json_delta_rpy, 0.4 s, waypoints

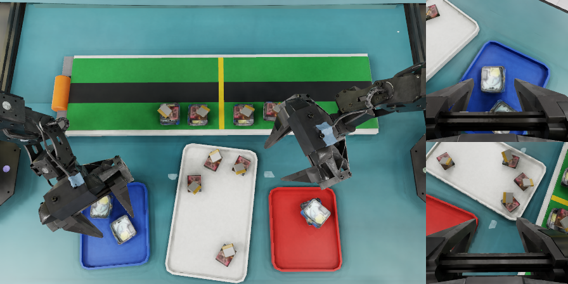R 11 -111 82, -25 62 -74, 92 40 2, 54. L -92 177 39, -61 -42 -67, -57 82 0, 57. Camera -133 0 685, 28 0 -96, 0 -100 0

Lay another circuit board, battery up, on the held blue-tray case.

{"right": {"position": {"x": -121.7, "y": 71.2, "z": 5.3}, "rotation": {"roll": -2.9, "pitch": -0.9, "yaw": 27.2}, "grip": 0.84}, "left": {"position": {"x": -0.5, "y": -1.0, "z": -12.3}, "rotation": {"roll": 0.1, "pitch": -0.1, "yaw": 0.0}, "grip": 0.89}}
